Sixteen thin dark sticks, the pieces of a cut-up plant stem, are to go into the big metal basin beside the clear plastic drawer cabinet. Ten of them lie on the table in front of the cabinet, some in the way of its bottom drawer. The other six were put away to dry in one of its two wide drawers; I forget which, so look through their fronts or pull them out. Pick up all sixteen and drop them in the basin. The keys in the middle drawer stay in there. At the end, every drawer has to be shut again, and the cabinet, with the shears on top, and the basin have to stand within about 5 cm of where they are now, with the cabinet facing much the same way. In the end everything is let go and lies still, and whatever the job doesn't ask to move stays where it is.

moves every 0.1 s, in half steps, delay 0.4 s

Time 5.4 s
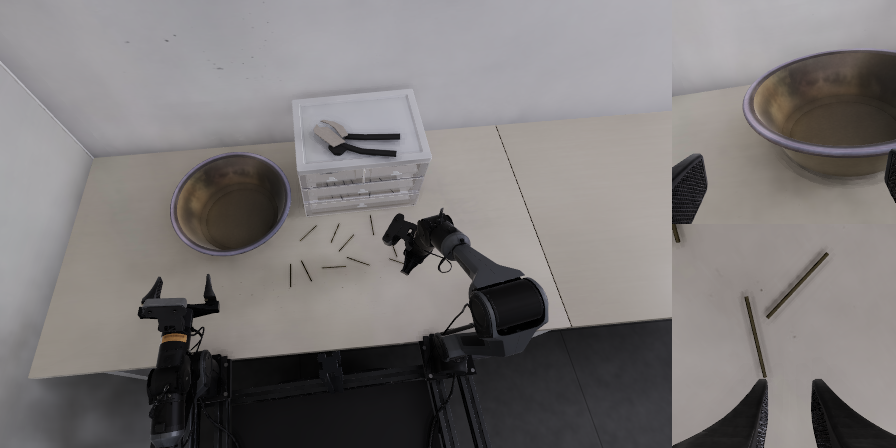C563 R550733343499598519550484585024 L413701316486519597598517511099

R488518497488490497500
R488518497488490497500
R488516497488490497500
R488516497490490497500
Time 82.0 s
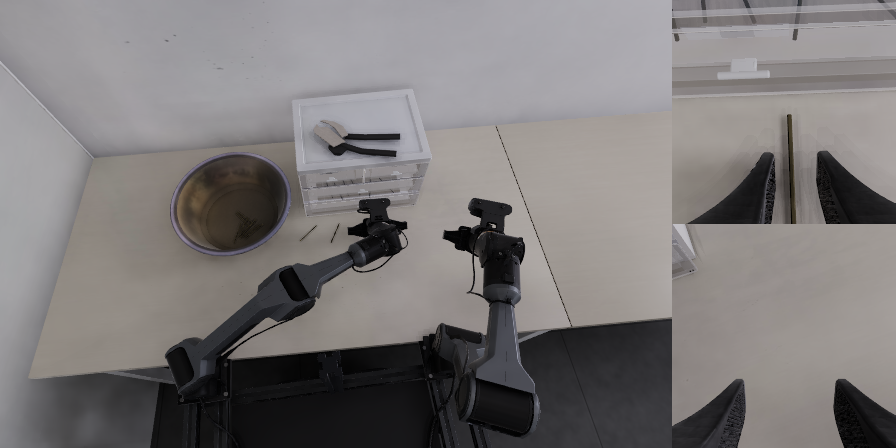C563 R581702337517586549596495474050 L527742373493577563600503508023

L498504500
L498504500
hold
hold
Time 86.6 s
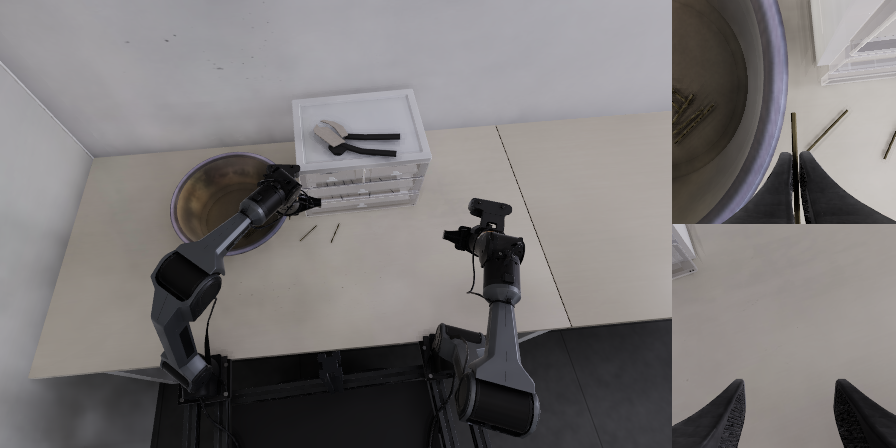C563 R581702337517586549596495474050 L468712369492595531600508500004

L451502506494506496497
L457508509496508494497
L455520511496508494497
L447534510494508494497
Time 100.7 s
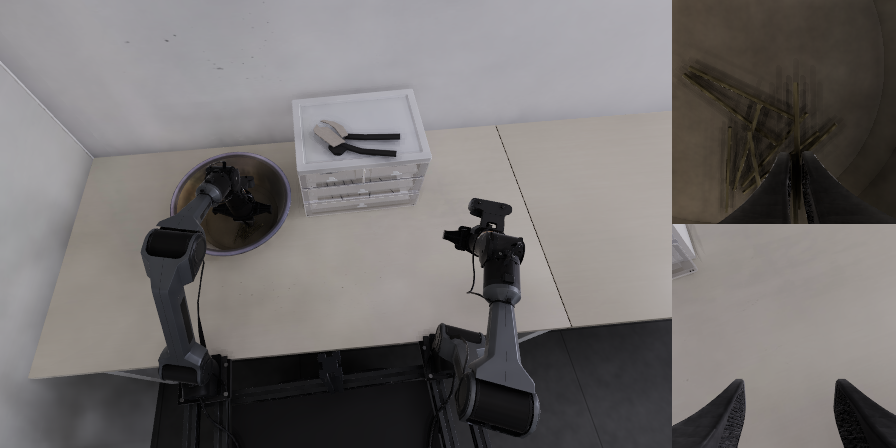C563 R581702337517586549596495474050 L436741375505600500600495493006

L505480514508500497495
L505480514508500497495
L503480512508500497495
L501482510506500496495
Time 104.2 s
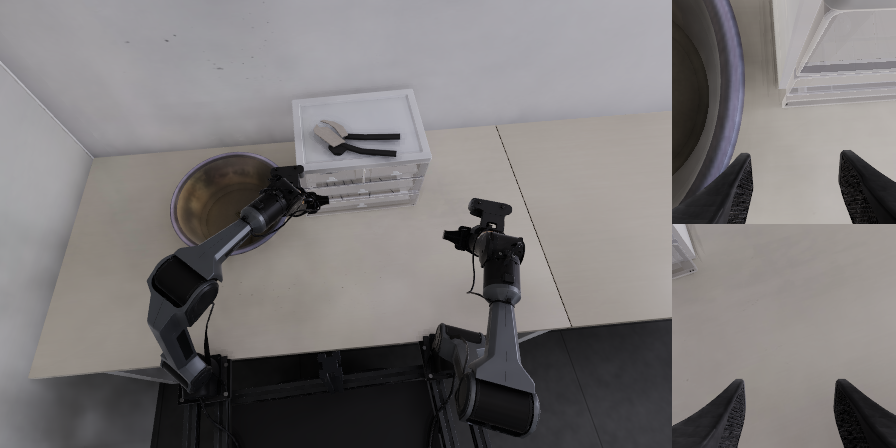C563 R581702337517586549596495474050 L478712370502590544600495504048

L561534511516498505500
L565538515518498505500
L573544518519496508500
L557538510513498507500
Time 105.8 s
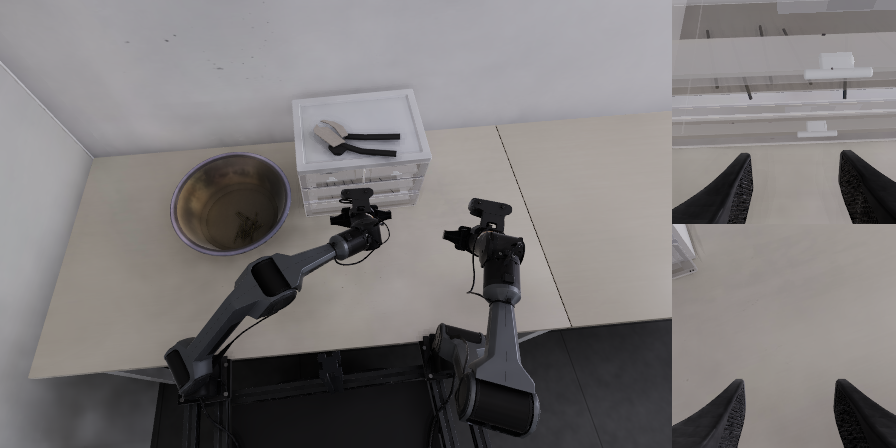C563 R581702337517586549596495474050 L516732378493571570600502508048

L510520507506498504500
L508518505506498504500
L502514502504498504500
L500510500
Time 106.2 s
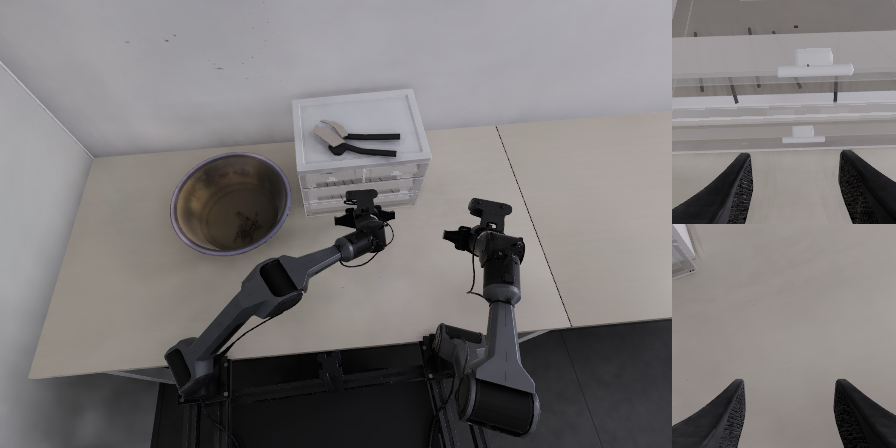C563 R581702337517586549596495474050 L518734379492569572600502509048

L498508500
L498508498
L496510498
L498510498
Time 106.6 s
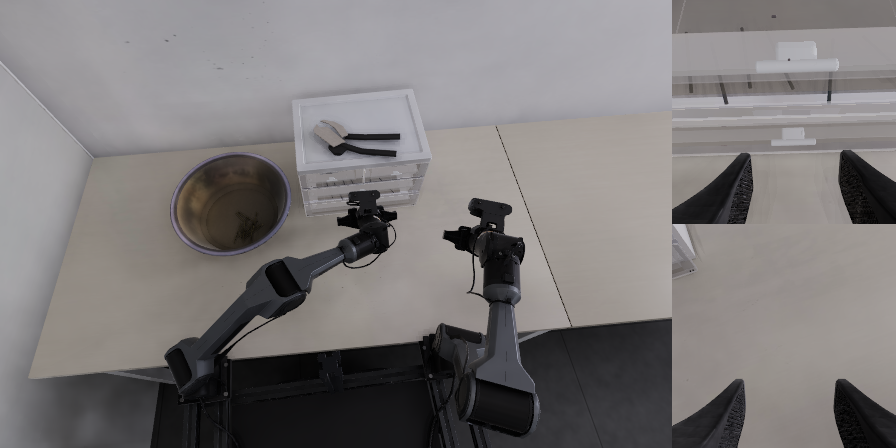C563 R581702337517586549596495474050 L520735380491568573600502509048

L498506498
L498504500
hold
hold
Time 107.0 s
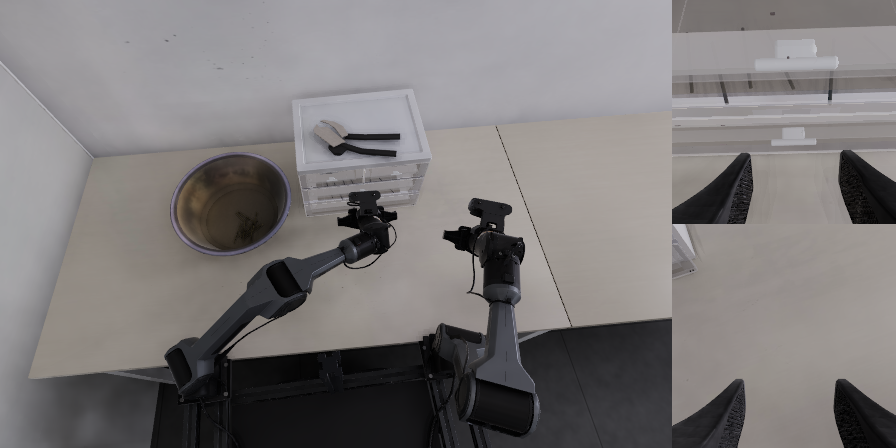C563 R581702337517586549596495474050 L520736380491567573599503510048

L500504506
L499508514
L496512522
L496514528
L494514530
L494514528
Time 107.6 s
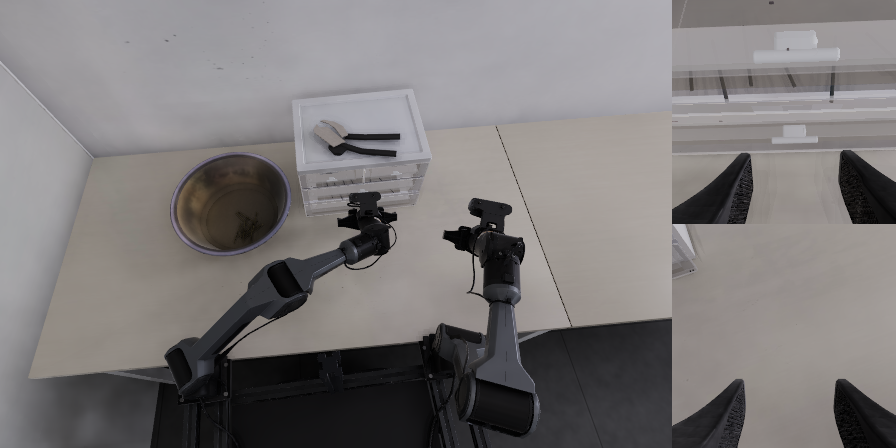C563 R581702337517586549596495474050 L520737380490567574599504510048

L497510518
L499504510
L502500504
L502498504
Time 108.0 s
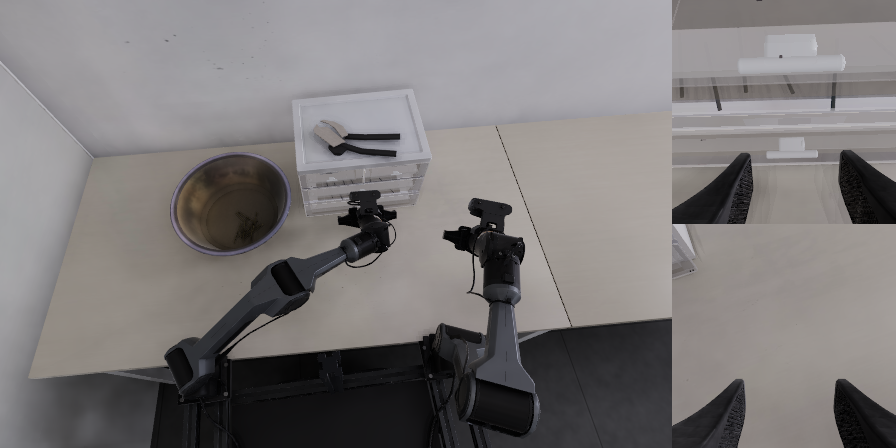C563 R581702337517586549596495474050 L520739383490566574599504510048

L500500504498500500460
L500500504498500500460
L498500504498500500467
L500500502500500500472
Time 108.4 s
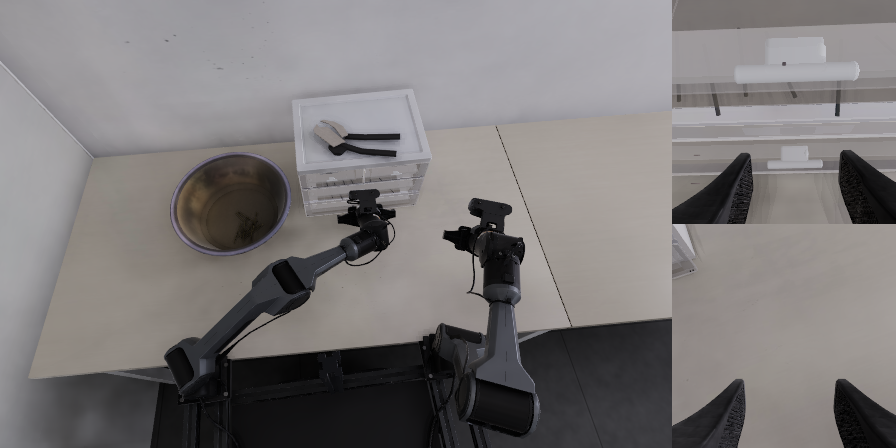C563 R581702337517586549596495474050 L519740384489566574599504510048

L500500502500500500472
L500500502500500500472
L501502490
L502502478
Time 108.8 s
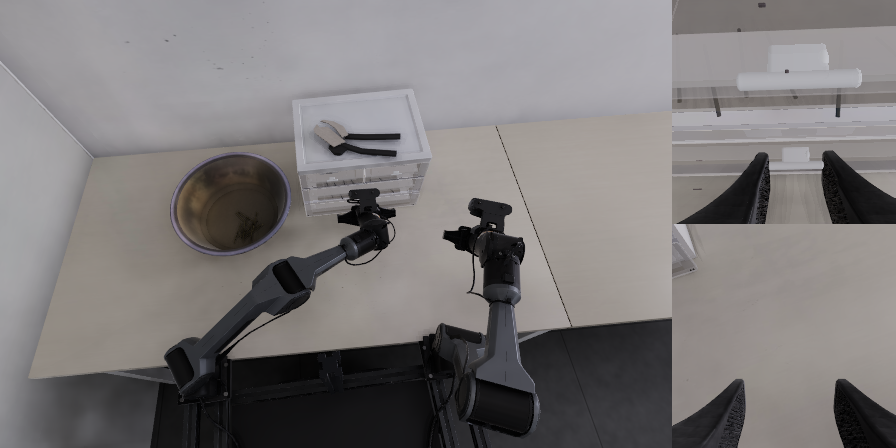C563 R581702337517586549596495474050 L519740385489567574599504511029

L506502448
L506502424
L508502428
L508502422
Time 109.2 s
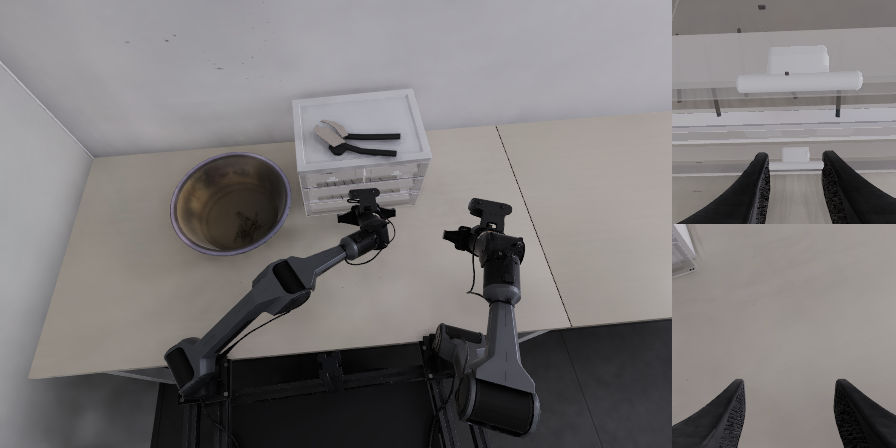C563 R581702337517586549596495474050 L519740385489567574599504510029

L509502414
L510502402
L510502398
L510502398
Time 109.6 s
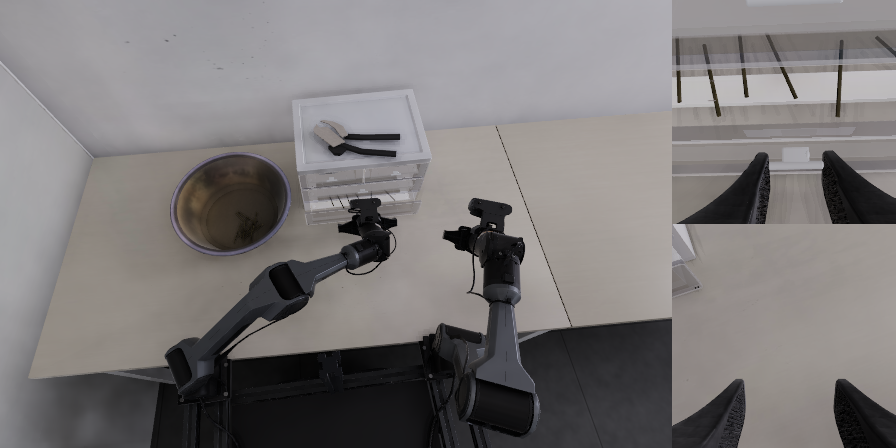C563 R581702337517586549596495474050 L520740376490567574599504510029

L509502406
L508502424
L507502436
L504502444
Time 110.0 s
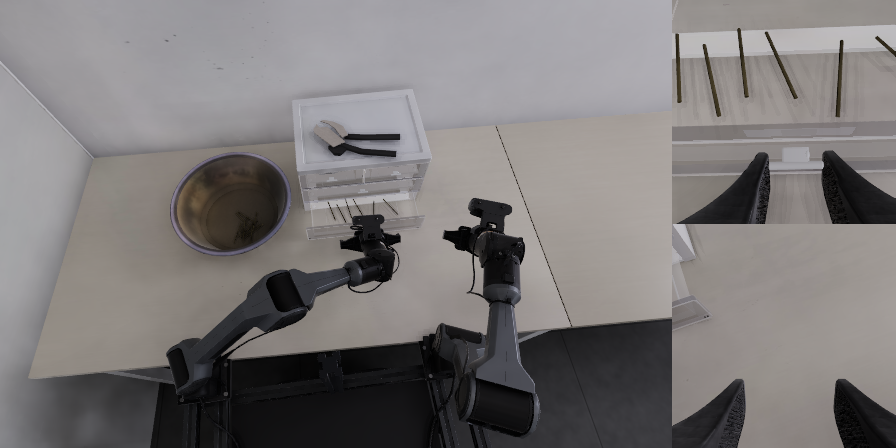C563 R581702337517586549596495474050 L521740363490567574599504510029

L504502450
L504502454
L503502460
L503502464
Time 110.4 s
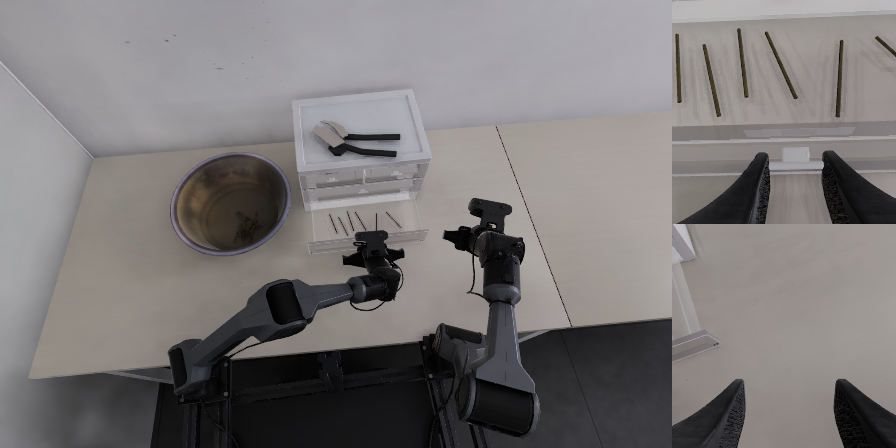C563 R581702337517586549596495474050 L523740353489567574599504511029

L501502464
L501502464
L501502466
L500502472
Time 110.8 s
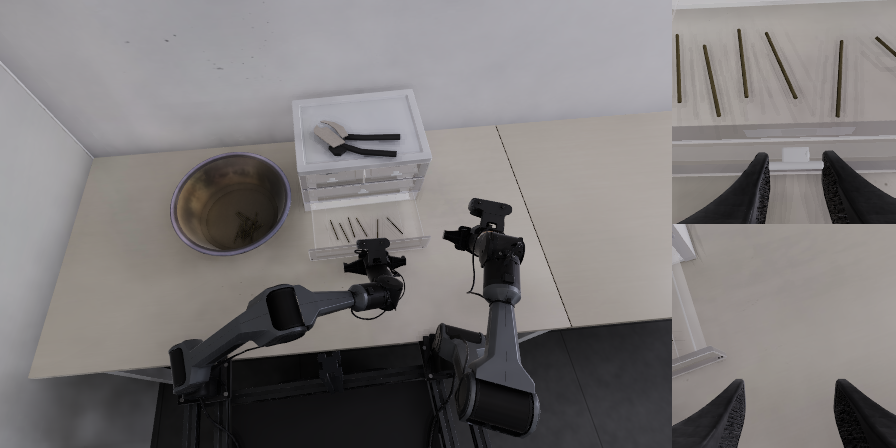C563 R581702337517586549596495474050 L523740348489566574599504511029

L500502478
L499500482
L499502482
L499502482
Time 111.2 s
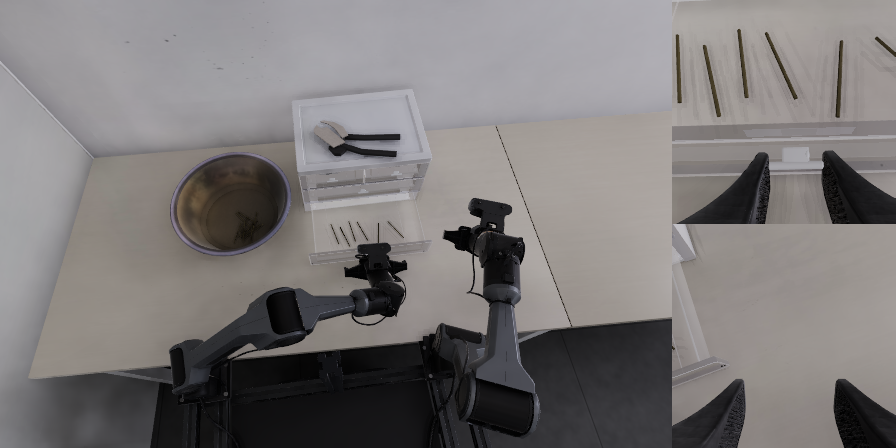C563 R581702337517586549596495474050 L523740345489566574599504511029

L499502486
L499500492
hold
hold
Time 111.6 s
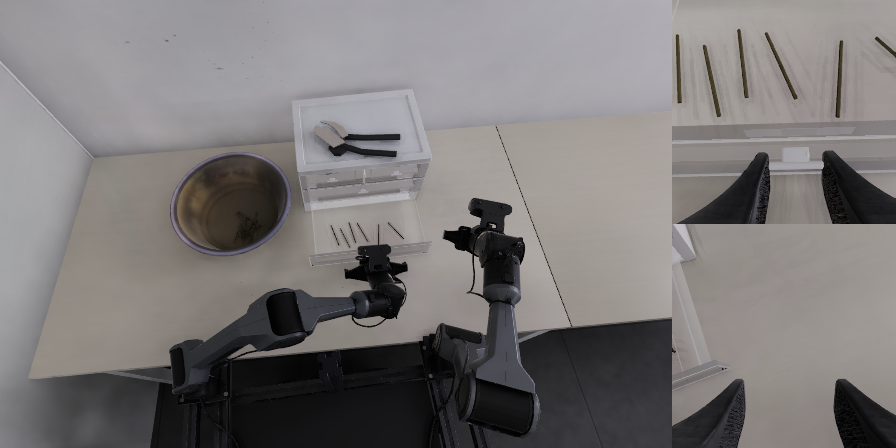C563 R581702337517586549596495474050 L524740344489566574599504511029

hold
hold
L498500502500500500518
L498500502500500500518
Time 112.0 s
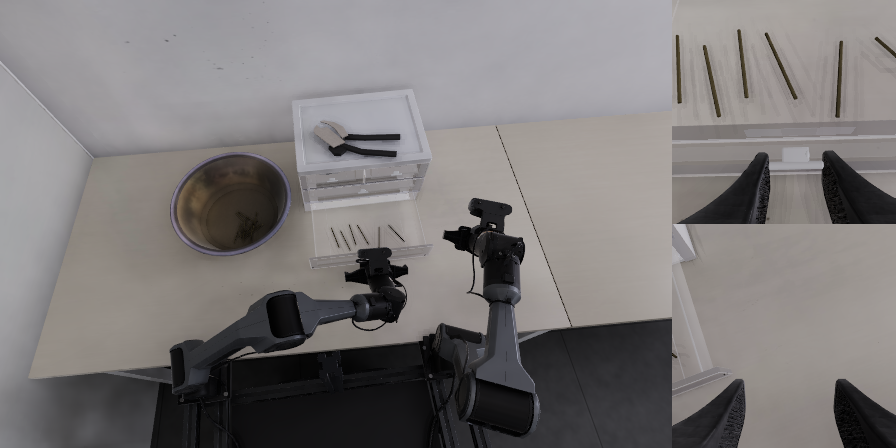C563 R581702337517586549596495474050 L524740342489566574599504511029

R490506505498498500500 L501494492500500500515
R479510510496496498500 L505484484
R458522521494492498500 L486472471496500498500
R446530530492488495500 L463462465490500497500
R452528530494488496500 L456464471490500497500
R447530532494488496500 L450466476488500495500
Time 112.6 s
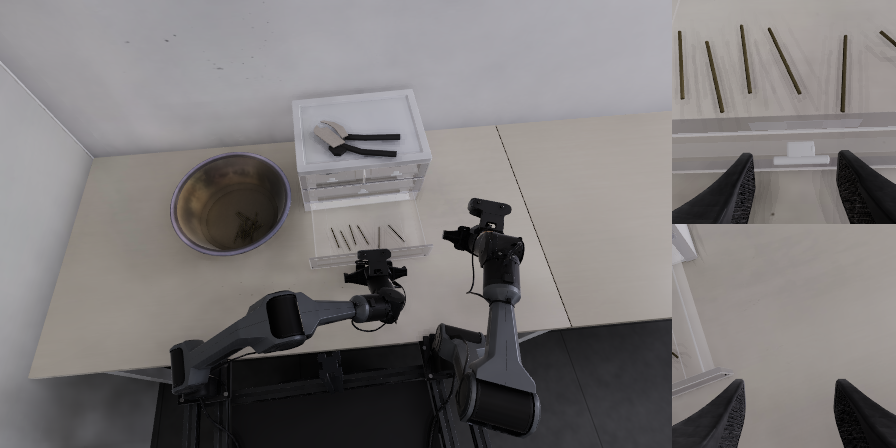C563 R580703338517586548597496475050 L523741341489566574599506510045

R441532536494486496500 L446468478487502493500
R435534539494484496500 L438466477485502493500
R453520532498488496500 L457474487489502493500
R451518532500488496500 L452476492490500495500
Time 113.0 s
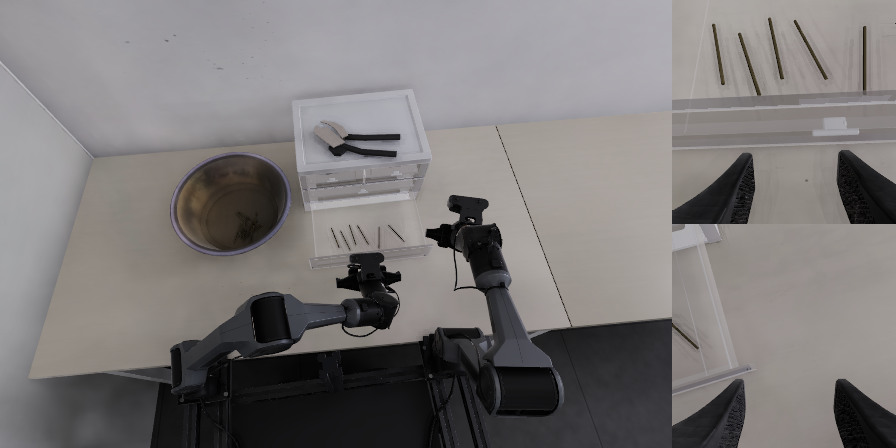C563 R571708342514589544598493482050 L517736335488570571599507510046

R441520536498486496500 L442476496488500495500
R429526539496484496500 L430472495486500495500
R448516530500488498500 L450476498490500495500
R448518528500488498500 L450478500490502495500
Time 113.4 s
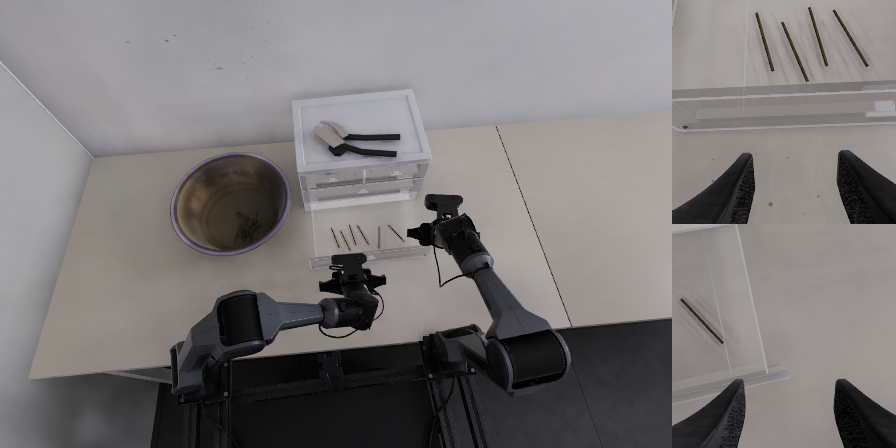C563 R562714346513591540599490490050 L507731331490575565599505509046

R440522527498484498500 L442478499490502495500
R427528530496482498500 L430474501488502495500
R444518524498486498500 L450480502490500495500
R444520526496488500500 L450480504492500495500
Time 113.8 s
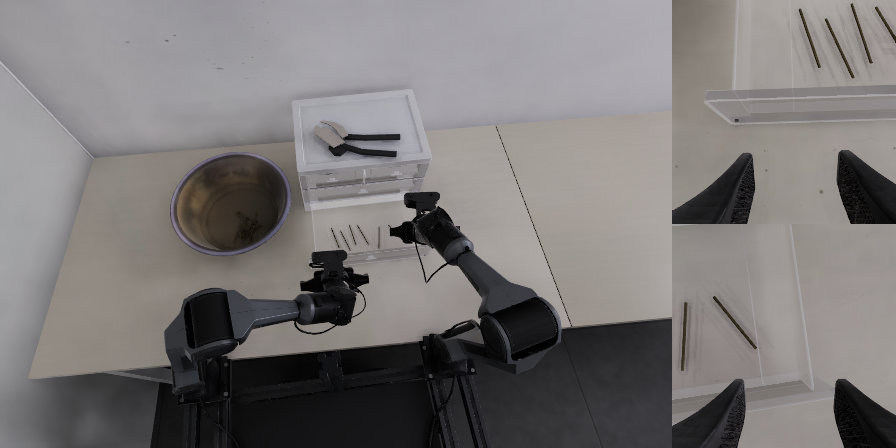C563 R553719350512592537599488497050 L496727329491579560599505509046

R436524527494486502500 L442478501492500493500
R426532528492484503500 L430474503490500493500
R442522522494488504500 L450480504492500495500
R440522519492488505500 L450482504494500496500
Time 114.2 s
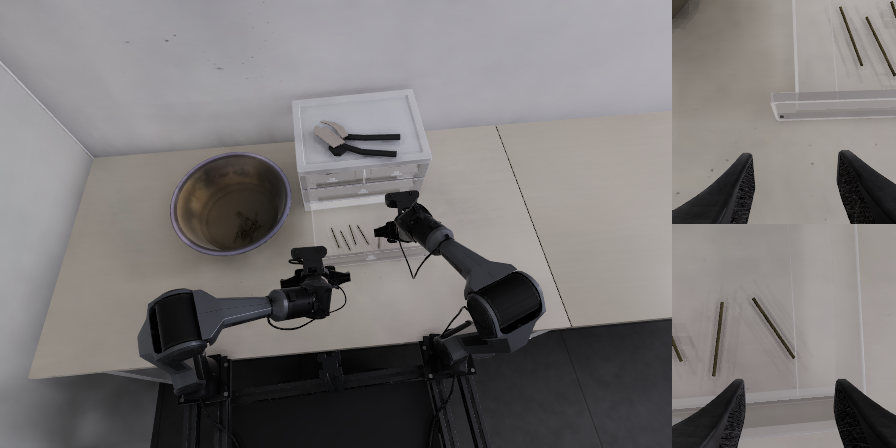C563 R543724353510594534599487506050 L485724328491583555599504509046

R432526521490486505500 L442480503494500496500
R422534524485484507500 L427476504492500495500
R441526515490488505500 L449480506494500496500
R447526506490486505500 L448480504
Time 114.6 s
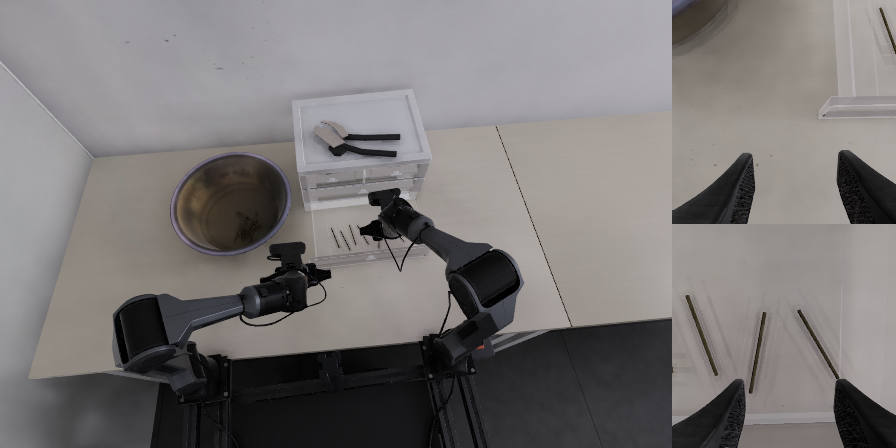C563 R534730357508595529599488512050 L474720328492586551599503510046

R446530500492484505500 L439478505498498496500
R436536497490480505500 L425476504496498496500
R450524498494486506500 L449482506
R470508502500492504500 L448482504498498498500
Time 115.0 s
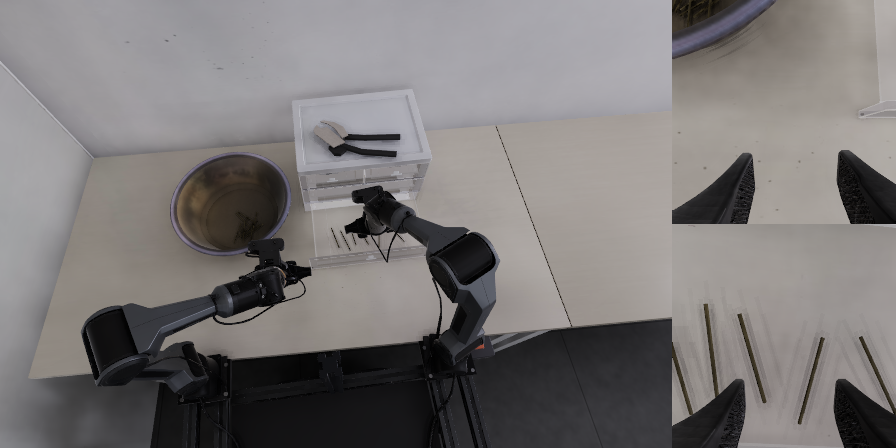C563 R524735361503597523598493520050 L463717328492588547599503511046

R484496505 L437480505
R490492505 L421476506500494498500
R492492505 L446482504
R492492505 L444480504500496500500
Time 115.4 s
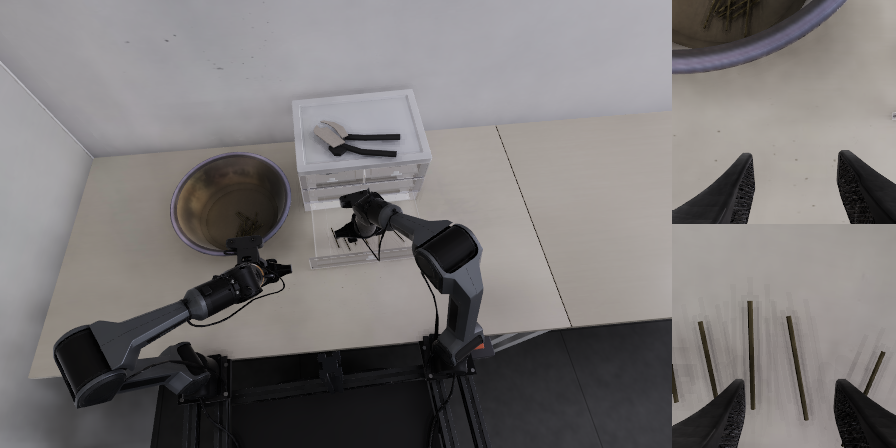C563 R517741360500599517596496527050 L452714328493589545599502512046

R492494505 L434478503500494502500
R494496504 L419476504502492502500
L442482503
L442482501502496502500
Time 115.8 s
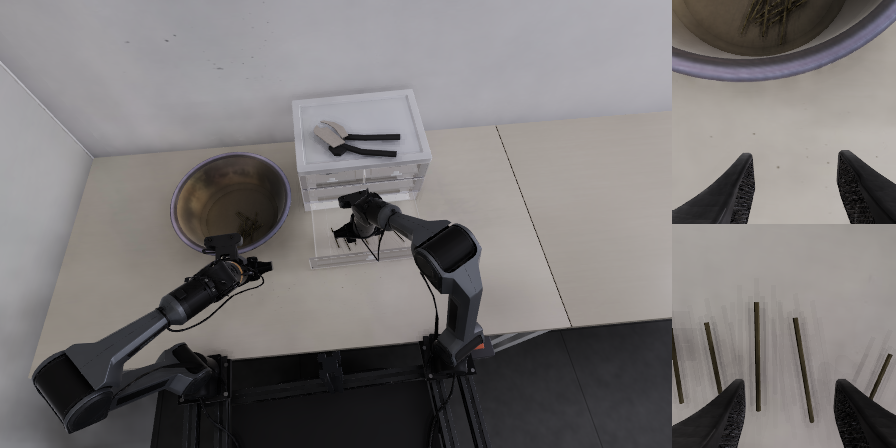C563 R516741360499598517596496528050 L442712328493589544599501515046

L434478503504494502500
L419474504504492504500
L444480504504494502500
L442480503506494502500
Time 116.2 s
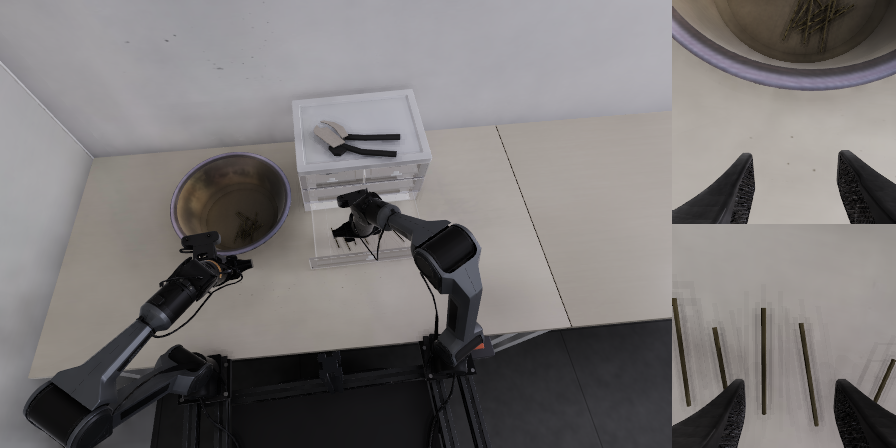C563 R515741360498598518596496528050 L431709328490589544598501520046

L435476505508492503500
L429474507508492505500
L445476508508496505500
L453474512510496503500
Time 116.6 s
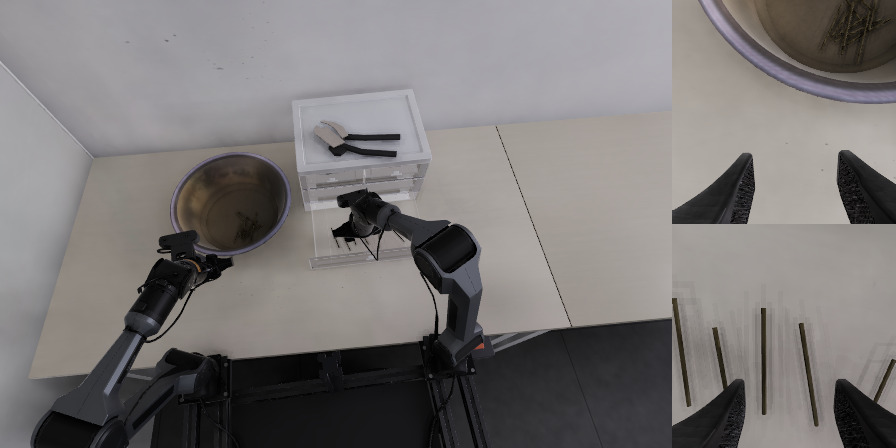C563 R515741360498598518596496528050 L420706327486589544597503524046

L459472515512496503500
L463472517512496503500
L469472518512498503500
L473472518512498503500
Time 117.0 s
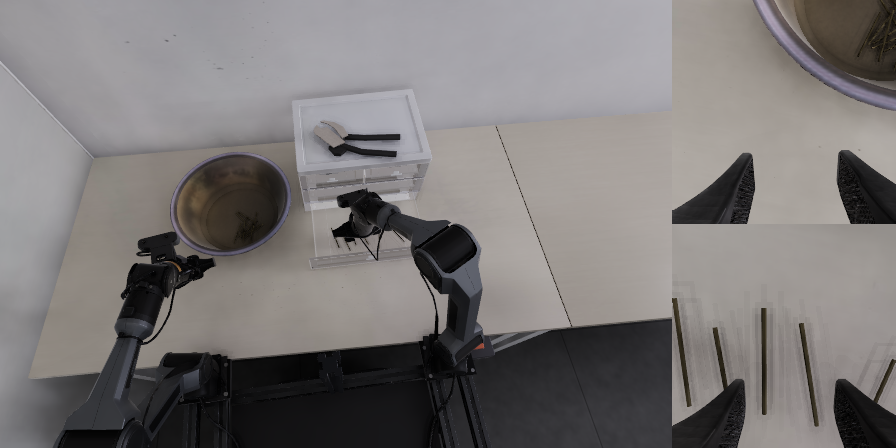C563 R515741360498598518596496528050 L409705326483589543596505529046

L477474518512498503500
L477474518512498503500
L477474518512498503500
L477474518512498503500
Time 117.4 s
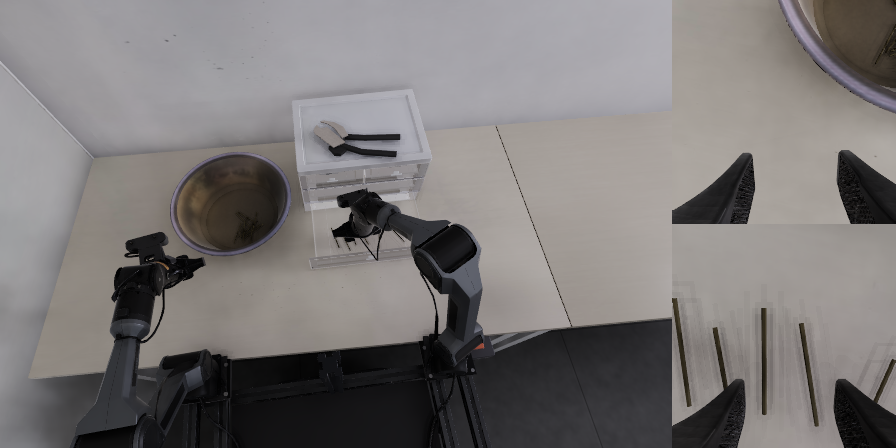C563 R515741360498598518596496528050 L404704325481588543595505531046

L481476519512498503500
L486478519510498503500
L491478517510498503500
L491480517510500503500
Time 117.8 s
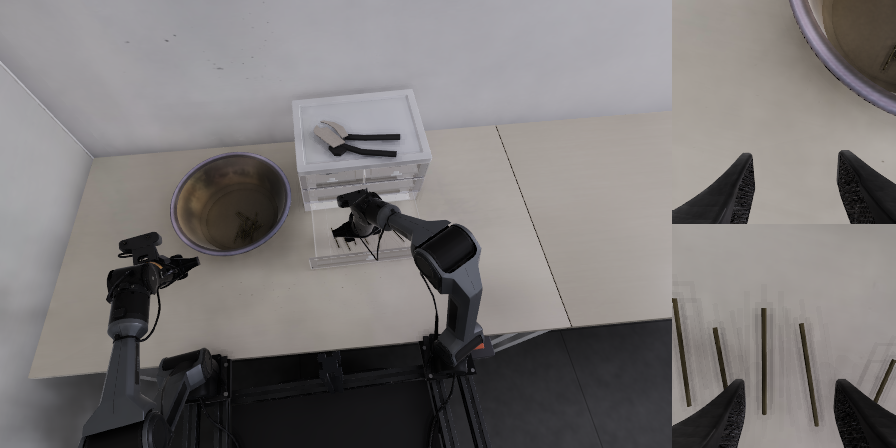C563 R515741360498598518596496528050 L401703325481588544595505532046

L491480517508500503500
L493480515508500503500
L495486514506500502500
L495494508
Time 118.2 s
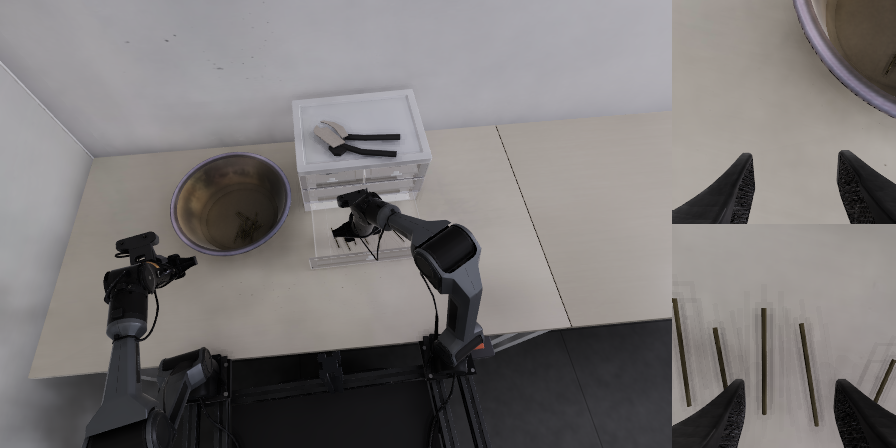C563 R515741360498598518596496528050 L400703326480587545594504533046

L498498504
hold
hold
hold
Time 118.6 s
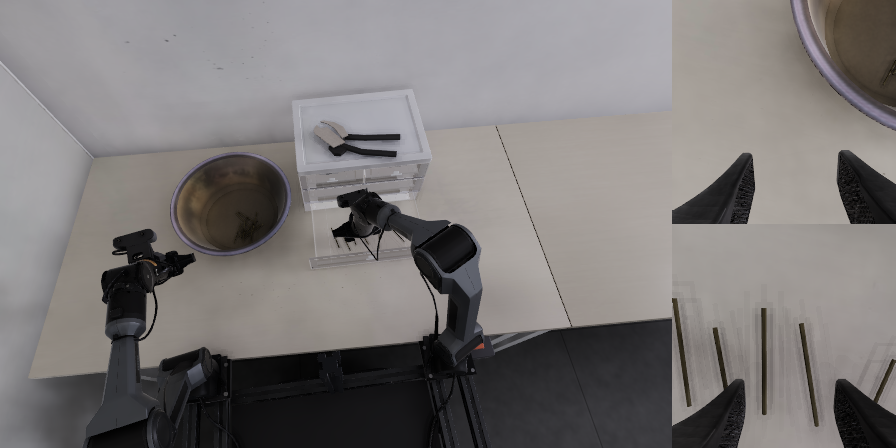C563 R515741360498598518596496528050 L400700327480585548594504533046

hold
R500512506
R497526510
R497530510
R500528504
R502522502
R504518500
R504518498
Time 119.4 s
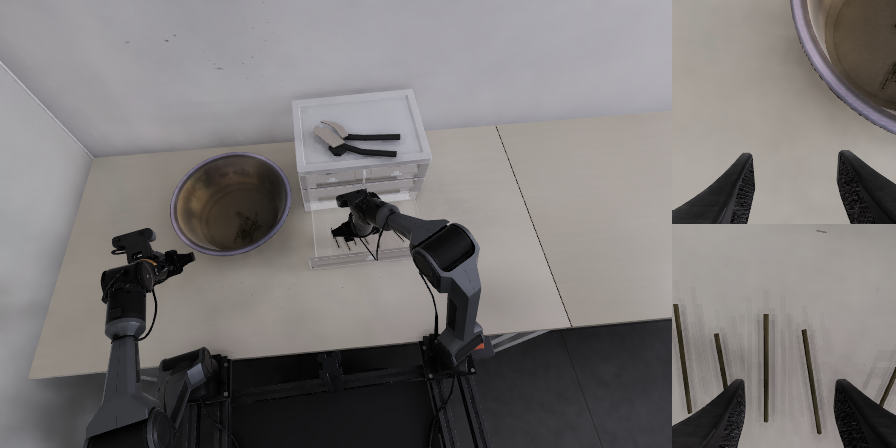C563 R515742361498598519596497528050 L400700328479585548594504533046

R504516496
R506514494
R506512494
R508512495
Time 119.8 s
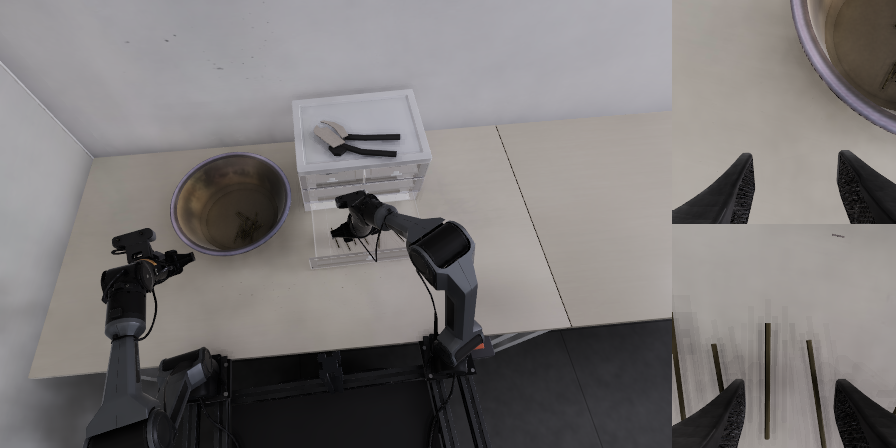C563 R514744362497598520596497529050 L400700328479585548594504533046

R508512495
R506512494496502498460
R506512494496500498460
R507510492496500498465
R507510492496500498484
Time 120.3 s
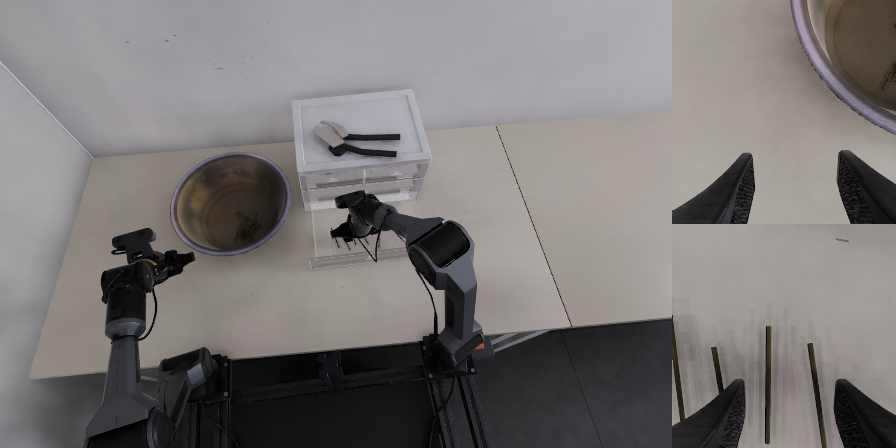C563 R514745362497598520596497529050 L400700328479585548594504533046

R507510492496500498493
R509510493496500498493
R507510492496500498493
R507498492
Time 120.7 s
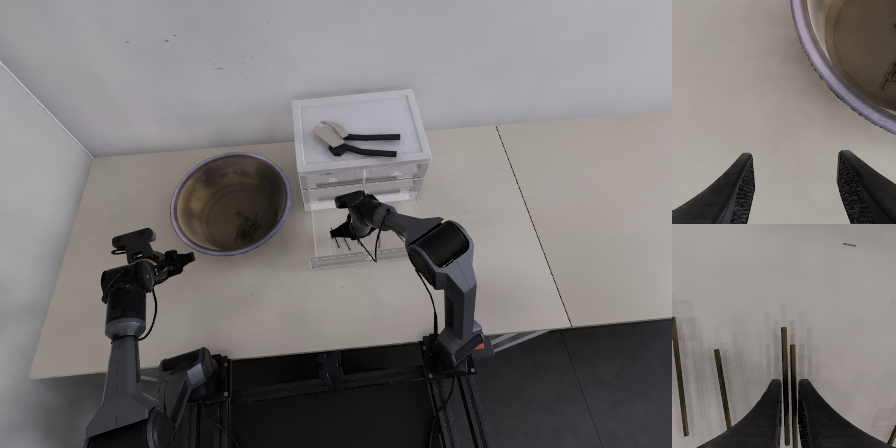C563 R513745363497598520596497529008 L400700328479585548594504533046

R506486494
R493456491500500500493
R477426490504498504493
R444396494509496511493
R414376501517494519493
R389374507518492523493
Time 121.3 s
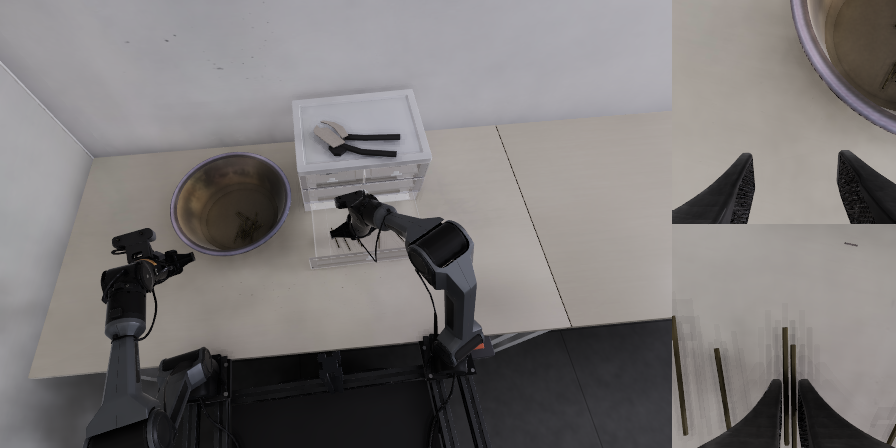C563 R514745362497598520595497530008 L400700328479585548594504533046

R381382507516492525493
R389400507514492525493
R397416508512492523493
R405428509508494521493
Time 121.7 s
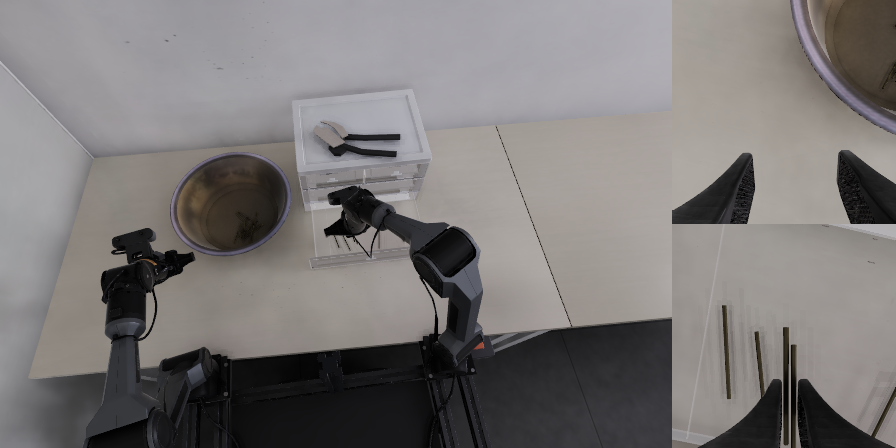C563 R508733361495598521594497533008 L400700328479585548594504533046

R405436509509494519493
R405438509508494521493
R405438507510494521493
R403444509510494521493
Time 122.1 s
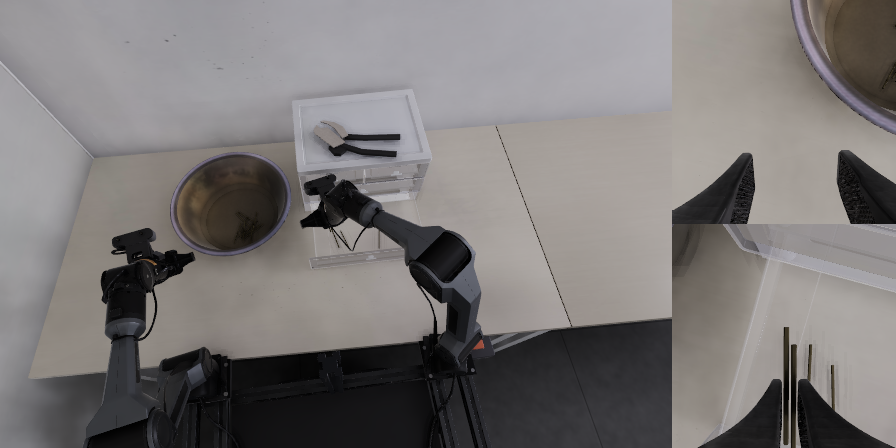C563 R491721362484595527592504538008 L400700328479585548594504533046

R401448510512492521493
R399450512512492521493
R399458514514492521493
R398462518514490521493
